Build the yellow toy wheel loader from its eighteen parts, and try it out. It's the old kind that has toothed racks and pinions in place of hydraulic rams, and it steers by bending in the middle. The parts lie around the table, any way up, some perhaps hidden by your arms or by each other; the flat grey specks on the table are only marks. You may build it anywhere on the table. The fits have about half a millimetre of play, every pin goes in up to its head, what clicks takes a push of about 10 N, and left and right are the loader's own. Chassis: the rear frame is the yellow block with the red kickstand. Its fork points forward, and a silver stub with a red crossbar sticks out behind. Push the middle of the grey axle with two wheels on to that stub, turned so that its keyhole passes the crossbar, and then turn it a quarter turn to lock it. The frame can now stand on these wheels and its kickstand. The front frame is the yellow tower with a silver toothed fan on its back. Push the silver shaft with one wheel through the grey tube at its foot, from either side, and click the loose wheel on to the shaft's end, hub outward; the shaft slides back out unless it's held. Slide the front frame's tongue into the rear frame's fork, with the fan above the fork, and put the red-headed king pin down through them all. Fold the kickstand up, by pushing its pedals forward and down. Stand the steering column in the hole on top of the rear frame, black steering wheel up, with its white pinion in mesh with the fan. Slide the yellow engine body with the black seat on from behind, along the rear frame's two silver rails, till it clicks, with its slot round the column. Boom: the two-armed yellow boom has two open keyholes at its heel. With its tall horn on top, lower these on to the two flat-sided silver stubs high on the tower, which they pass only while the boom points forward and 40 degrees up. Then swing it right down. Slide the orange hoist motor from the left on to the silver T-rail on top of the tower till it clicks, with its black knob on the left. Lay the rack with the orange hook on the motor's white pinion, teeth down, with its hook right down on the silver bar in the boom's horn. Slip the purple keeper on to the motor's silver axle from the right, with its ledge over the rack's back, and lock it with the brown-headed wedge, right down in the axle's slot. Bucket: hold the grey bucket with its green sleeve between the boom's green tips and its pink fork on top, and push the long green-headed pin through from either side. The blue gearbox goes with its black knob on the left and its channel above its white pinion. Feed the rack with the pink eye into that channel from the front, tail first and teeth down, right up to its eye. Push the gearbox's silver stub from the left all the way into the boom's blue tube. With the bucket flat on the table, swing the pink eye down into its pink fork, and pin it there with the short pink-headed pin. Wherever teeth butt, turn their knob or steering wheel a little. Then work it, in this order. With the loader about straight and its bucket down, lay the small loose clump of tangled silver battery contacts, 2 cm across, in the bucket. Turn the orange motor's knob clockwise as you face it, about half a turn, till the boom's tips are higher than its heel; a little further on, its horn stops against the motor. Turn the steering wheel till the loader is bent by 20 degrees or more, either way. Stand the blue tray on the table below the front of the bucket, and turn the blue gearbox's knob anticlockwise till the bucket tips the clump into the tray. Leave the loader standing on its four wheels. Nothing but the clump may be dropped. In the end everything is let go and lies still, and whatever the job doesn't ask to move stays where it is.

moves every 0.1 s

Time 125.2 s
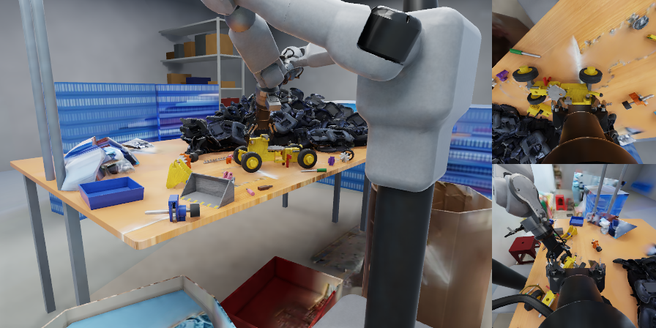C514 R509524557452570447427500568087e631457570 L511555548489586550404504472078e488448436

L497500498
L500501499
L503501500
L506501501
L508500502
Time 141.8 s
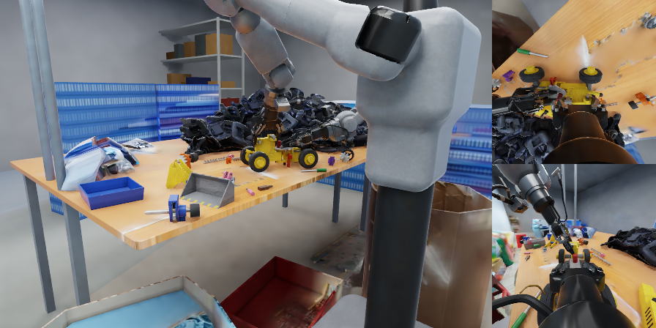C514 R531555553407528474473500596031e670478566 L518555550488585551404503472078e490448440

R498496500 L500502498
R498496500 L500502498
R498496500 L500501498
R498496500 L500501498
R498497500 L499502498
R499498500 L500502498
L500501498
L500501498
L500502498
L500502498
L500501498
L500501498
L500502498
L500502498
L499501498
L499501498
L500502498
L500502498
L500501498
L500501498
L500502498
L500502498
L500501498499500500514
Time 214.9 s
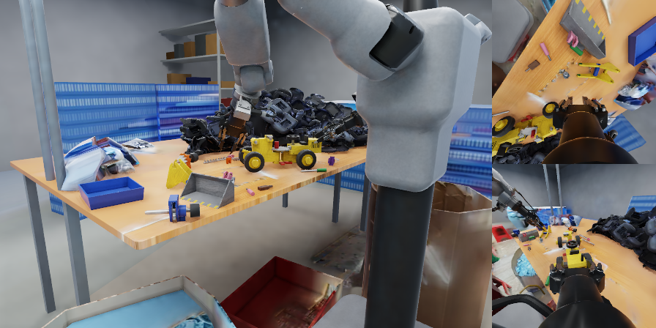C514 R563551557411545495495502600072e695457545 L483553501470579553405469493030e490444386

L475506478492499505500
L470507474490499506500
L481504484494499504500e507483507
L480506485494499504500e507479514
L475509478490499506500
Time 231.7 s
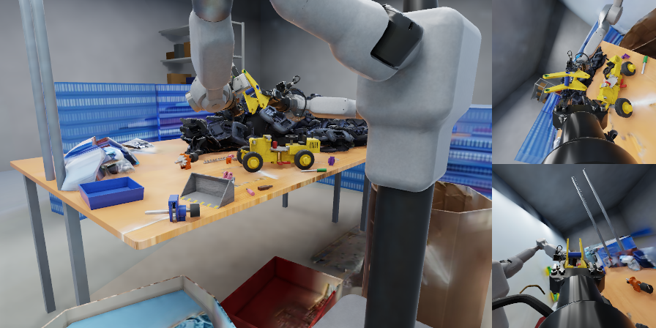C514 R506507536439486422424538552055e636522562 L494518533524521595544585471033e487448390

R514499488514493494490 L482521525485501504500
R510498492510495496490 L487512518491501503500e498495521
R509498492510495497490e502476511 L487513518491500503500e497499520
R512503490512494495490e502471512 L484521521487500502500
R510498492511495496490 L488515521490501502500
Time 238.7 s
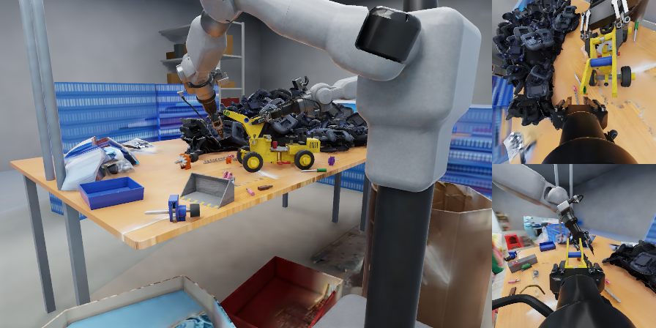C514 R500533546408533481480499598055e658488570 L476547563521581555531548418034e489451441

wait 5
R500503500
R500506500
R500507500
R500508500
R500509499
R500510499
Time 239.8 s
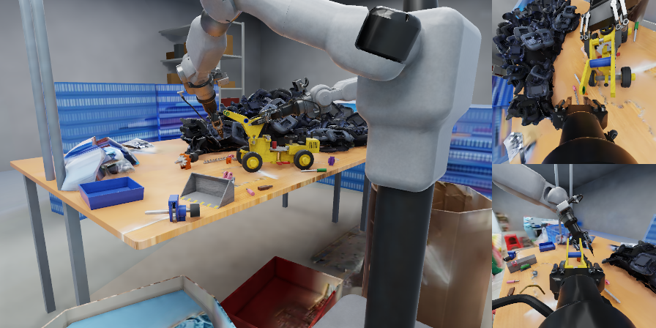C514 R500533546407532481480499598055e658489570 L476547563521581555531548418034e489451441

R501513500
R502516500499500498490
R502517500498501497490
R500500500500500500490
R500500500
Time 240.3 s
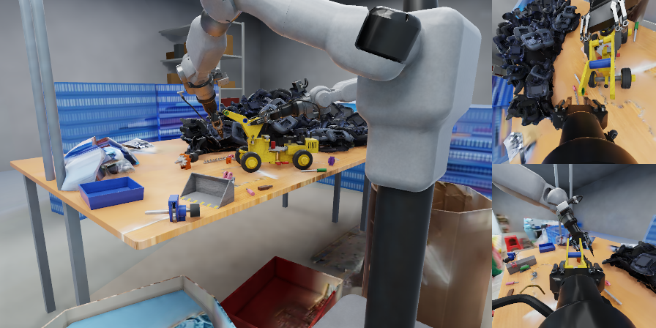C514 R499533546407531481480499598055e657489570 L476547563521581555531548418034e489451441

R500502500
R500502500
R501502500
R500499499499501498490
R499496497499501497490
R499496497
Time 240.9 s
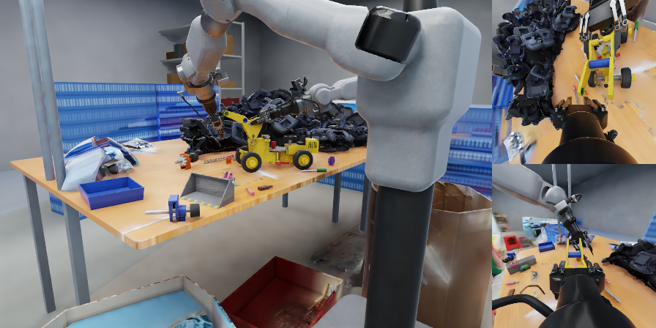C514 R499533546407533482481500598055e657489570 L476547563521581555531548418034e489451441

R499497497
R500500497
R500500497
R500500497
R500500498
R500500498
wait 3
R499503499
R499506499
R500507499501499500490
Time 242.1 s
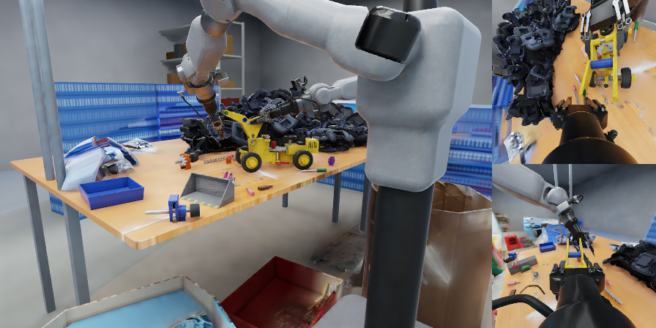C514 R499533545407533481480500598055e656489570 L476547563521581555531548418034e489451441

R500509501
R500510501
R500510500
R500509500
R500509500
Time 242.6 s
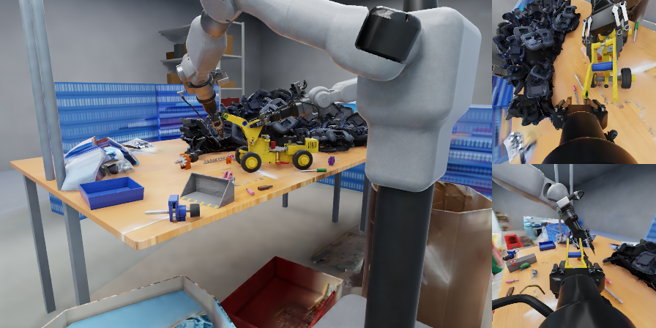C514 R499536545407533481480499598055e656490570 L476547563521581555531548418034e489451441

R500510500
R500510500
R500509499
R500509499
R500506499
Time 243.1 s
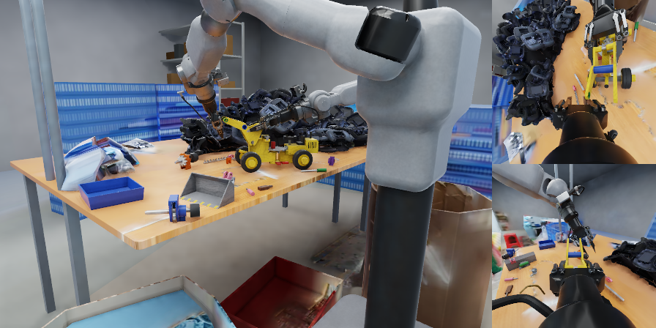C514 R499539545407533481480499598055e655491570 L476547563521581555531548418034e489451441

R500504500
R501503500
R501503500
R501503500
R501503500
R501503500
R501503500
R501503500
R500503500
R500503500
R500502500
R501502500
R501502500
R500502500
R500502499
R501502500
R501502500
R500502500
R500502499
R501502500
R501502500
R500502500
R500502499
R501502500
R498504499502499492509
R496506499504500486500
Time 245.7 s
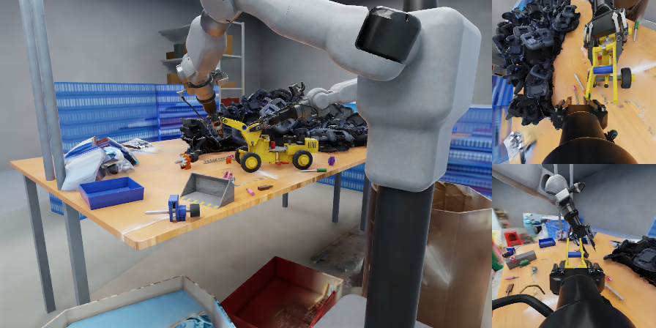C514 R498540545410540482480499598055e653489571 L475547562521581555531548418034e489451441

R495506499504500483500
R493500498504500485500
R492497498504500485500
R492497498504499485500
R491496499504499486500
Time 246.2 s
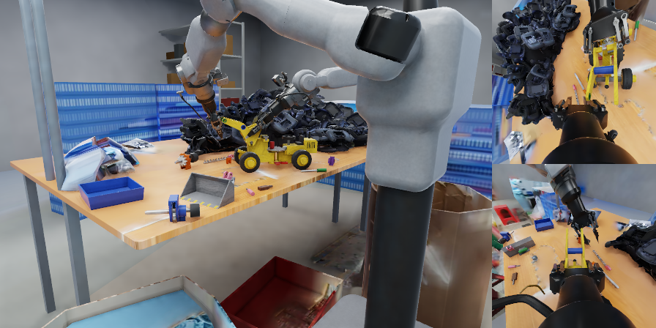C514 R497545544427567485479500598056e640481572 L475547562521581555531548418034e489451441

R490496499504500486500 L502500501
R490497499504500486509e459451496 L503500501
R491497500504500486500e454428488 L503500501
R493504503504500491500
R493508504503500497500
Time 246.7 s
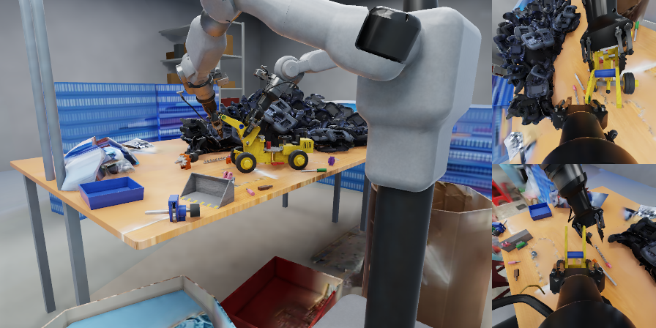C514 R493547543444582488479499598056e622462570 L475547563521581555531548418034e489451441

R495511502
R495505502e489482493
R497505503e490477492
R500505504
R500506504
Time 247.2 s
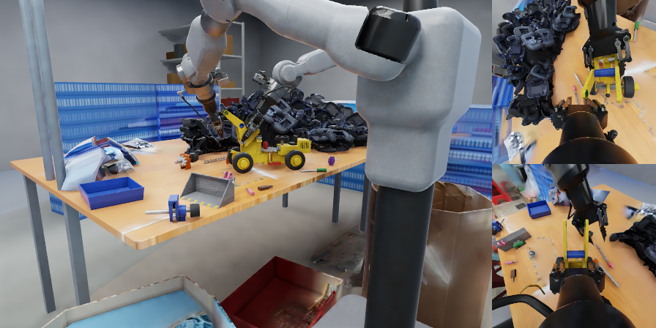C514 R492550542444582488478500598056e618457568 L475547563521581555531548418034e489451441

R500507503e492487494
R500510503e489483492
R503511504
R505510504
R506510504501501497500e497497498
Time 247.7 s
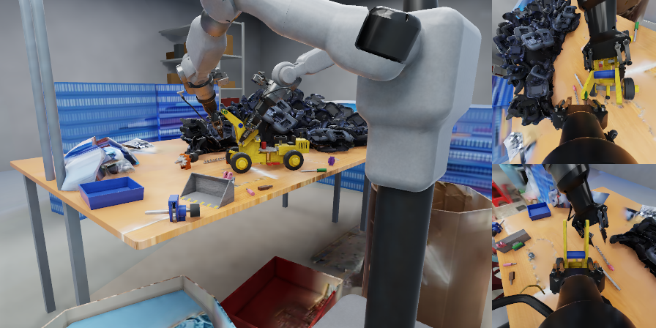C514 R490550542442581488478499598057e616453566 L475547563521581555531548418034e489451441

R506510504501501497500e497497498
R506510504
R507510504
R507509504
R507509504
R506509504
R506507504501500498517
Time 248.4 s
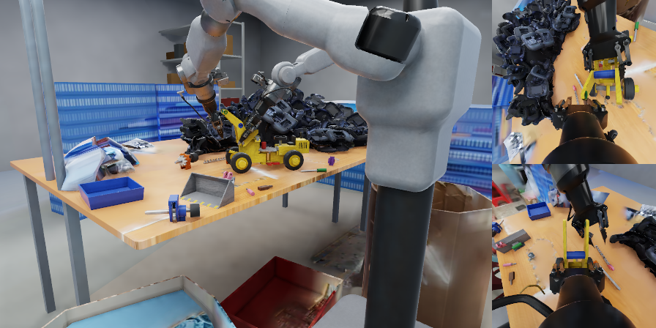C514 R490551542442581488479499598059e615452565 L475547563521581555531548418034e489451441

R507504503501500498517
R506504502501500498512e497490495
R499497499e496490495
R498496499
R499497500
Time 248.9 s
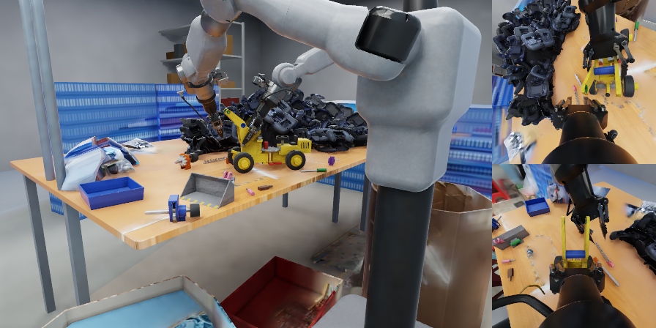C514 R492553543445583489479499598073e614450565 L475547563521581555531548418034e489451441

R499497500
R498497499
R498497499
R498497499
R498497499
R498497499
R499497500
R499497499
R499498499
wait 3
R502496500 L498501495500498501500
R504493501 L496503490499496503500
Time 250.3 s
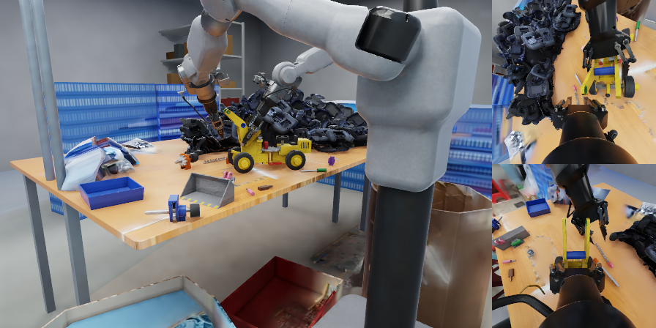C514 R493551543444582489478498598073e615448564 L475547562519581556532549419034e489450440

R509487502 L492505481499493505500
R511484502e510478492 L490506476499492506500
R513481502e511473490 L491507472498492506500
R515480504 L491507473498492506500
R516478504 L491507471498493506500
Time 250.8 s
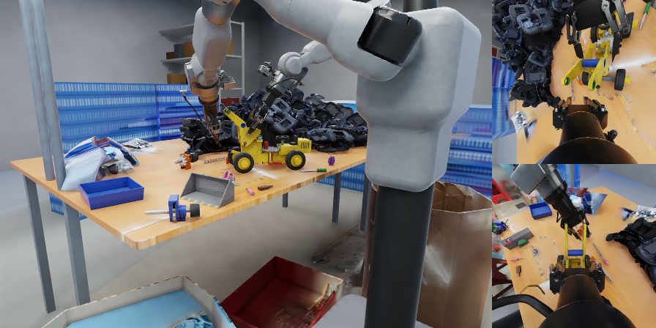C514 R498542544444582489478498598073e621440561 L470550551502583556538551423034e489444431

R517476504 L490508469498492506500
R515478503499500501500e520480491 L488508467498491506500
R514481503499500503500e519481491 L488509465498491507500e498495475
R512487503500500503500 L490508470499493506500e498498478
R508494501498500507500 L493508471499492505500
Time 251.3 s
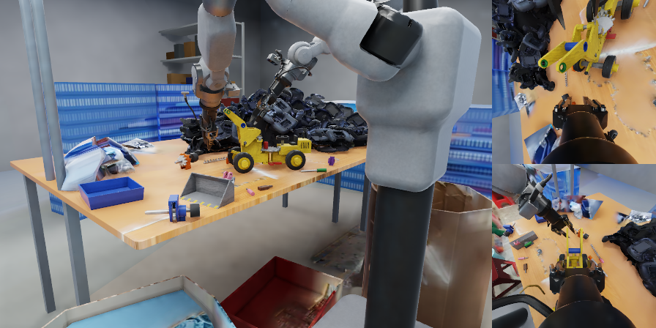C514 R504532545440579488478498598073e632435559 L463553536483583553543554428034e489441421

R505499501496500512500 L489508468499490507500
R506503501496501511500e522513508 L491508471499492505500
R506505499496500511500e522517508 L491509470498491506500
R505503499497500513500 L487508469498489508500
R506505501497501510500 L494507475498493505500
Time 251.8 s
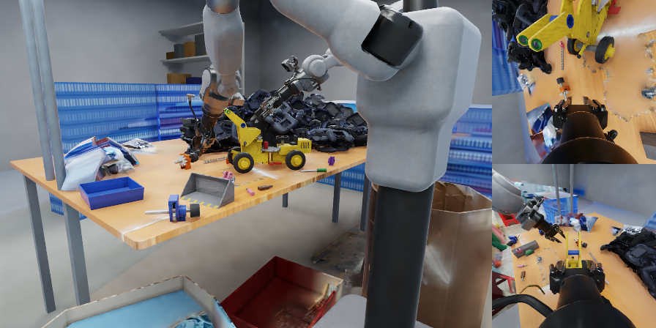C514 R505531546423562485479498598073e644443564 L457557522464581546548559435034e489439415

R507505498496500511500 L499504488499497501500
R505503500495500515500 L499500497
R509508501494500516500 Le505492506
R508508501495500517500 Le506490508
R509509502495501517500 L498500498
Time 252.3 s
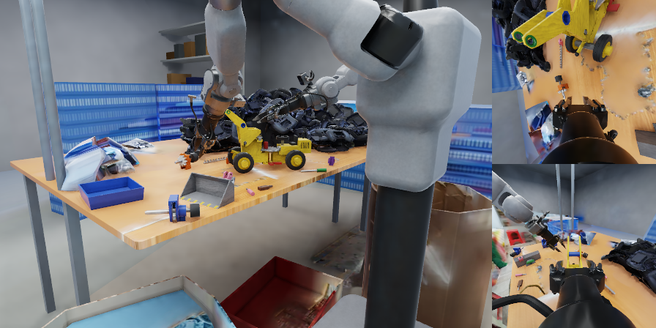C514 R508531546409535480478499598073e652456568 L457557520463581546549559435034e490437416

R509509501494501516500e511536507 L499501498
R501512500496500509500e500526506
R493512502498501503500
R489507500 Le505492507
R492506500 Le506491508
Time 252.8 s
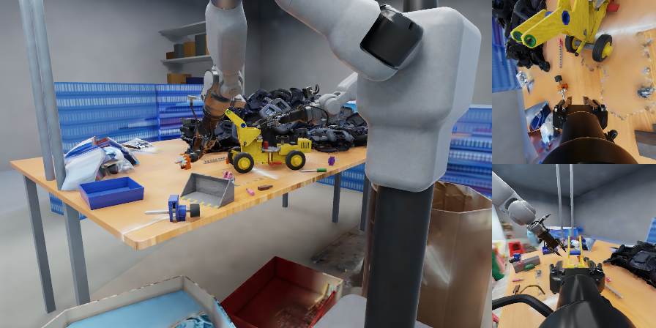C514 R506535545405523479479501598073e650465570 L457557520463581546549559435034e491436417

R493504500 L498499498
R493503501 L498500499
R493503501
R493502501
R494502501 Le505494506
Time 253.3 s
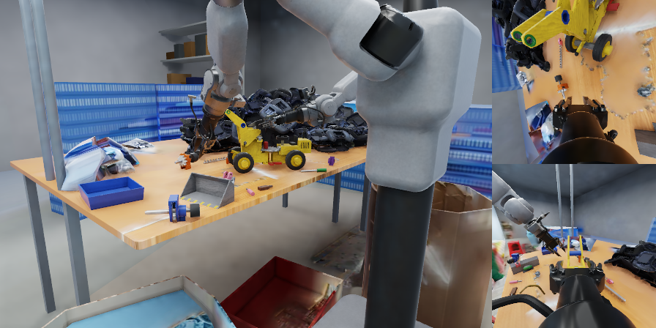C514 R503536544405523479479501598073e646465571 L457557520463581546549559435034e492435419

R497502501 Le505494506
R499502502 L498499499
R500501502 L498499499
R500501502
R500501502
R500501502
R500501502
hold
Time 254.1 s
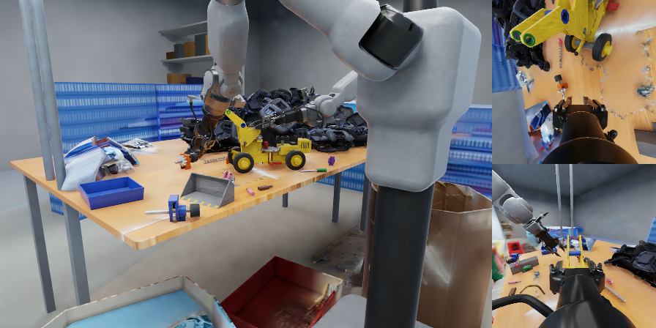C514 R502536545405523480479501598073e645465571 L457557520463581545549559435034e493433420

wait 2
R494502500
R489504499
R489505499501499501500
R494503500
R495503500
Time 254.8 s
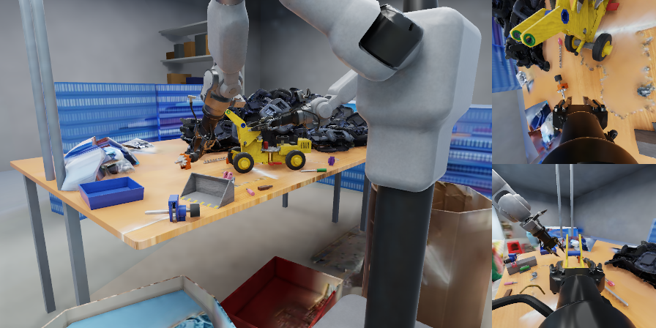C514 R499538545405523479479500598073e641466571 L457557520463581545549559435034e493433420

R494501498
R493502498
R493502499
R493502499
R495501499
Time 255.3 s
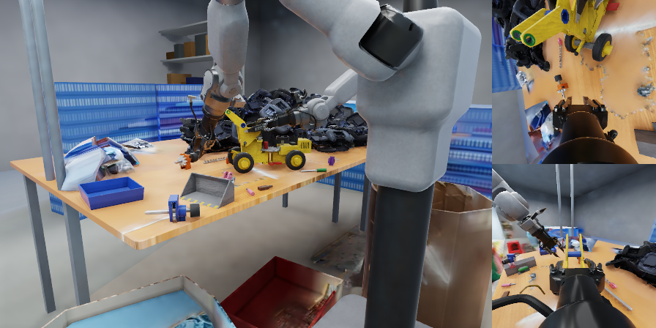C514 R496539544405523479478500598073e637467572 L457557520463581545549559435034e493433420

R498500500500500500460e501505501
R499500500500500500460e503504501
R500501501500500500460
R501501501500500499460
R501501501500501499460
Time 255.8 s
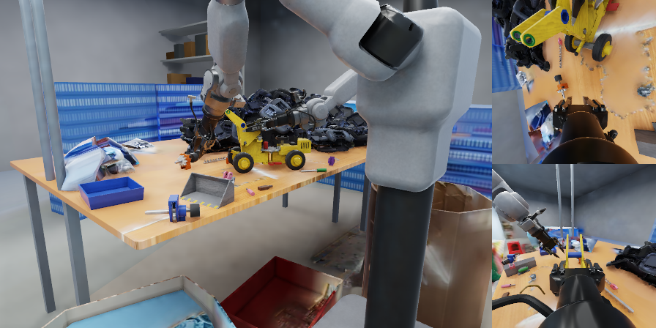C514 R495538543405522479478500598055e638468572 L457557520463581545549559435034e493433420

R501501501500501500460
hold
hold
hold
hold
R498502500502500493490
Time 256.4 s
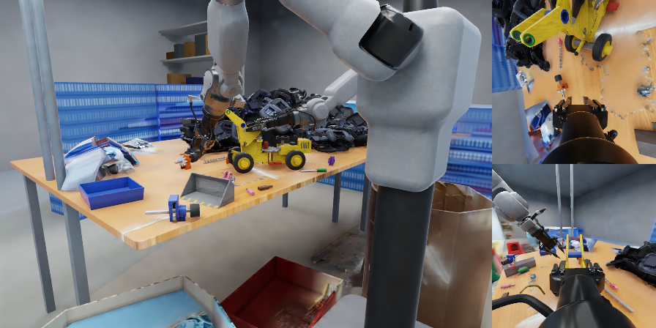C514 R495538543405522479479500598055e638468572 L457557520463581545549559435034e493433420

R494503499504500486490
R493503499504499483490
R495503499504500483490
R495504499504500484490
R495505499505500484490e484483494
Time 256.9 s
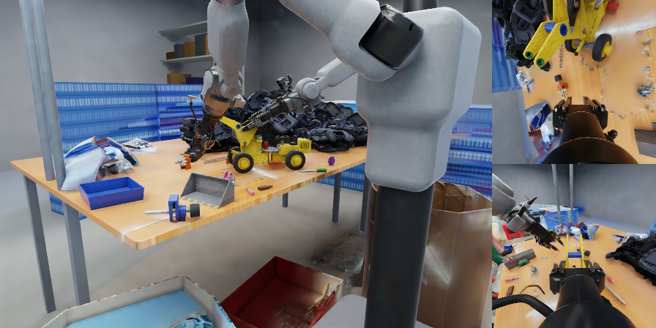C514 R492539543416551482479500598055e631455569 L457557520463581545549559435034e493433420

R495505499505499484490e482484494
R495505499504500483490
R496506500504500483490
R496506500504499483490
R497507500504500484490
